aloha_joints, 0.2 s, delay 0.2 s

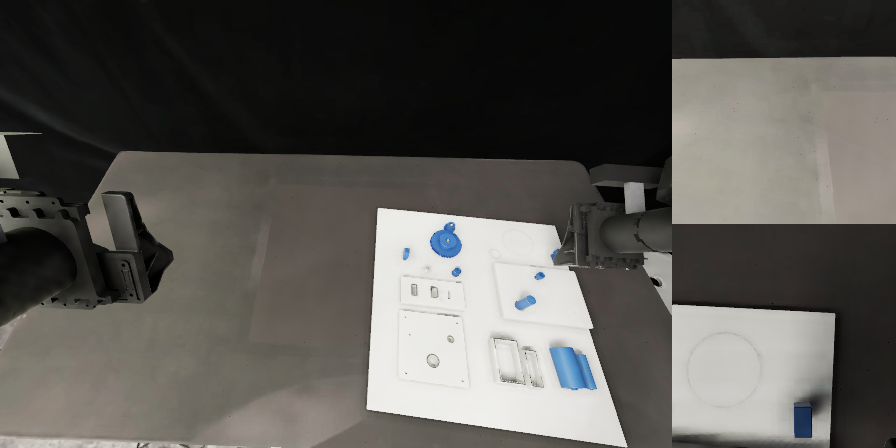R joints -23 120 98 -46 -10 -18, 425 -416 58, 41 1 -91, -5 -100 -3, 39. L joints -1 72 73 -40 1 0, 344 243 236, 78 -3 -62, -3 -100 1, 74. Camera 212 8 533, 52 1 -85, 1 -100 0
[-0.019, 1.250, 1.270, -0.692, 0.013, 0.005, 1.00, -0.409, 2.101, 1.715, -0.802, -0.172, -0.317, 0.52]

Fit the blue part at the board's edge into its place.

[-0.019, 1.250, 1.270, -0.692, 0.013, 0.005, 1.00, -0.410, 2.108, 1.715, -0.798, -0.163, -0.315, 0.51]
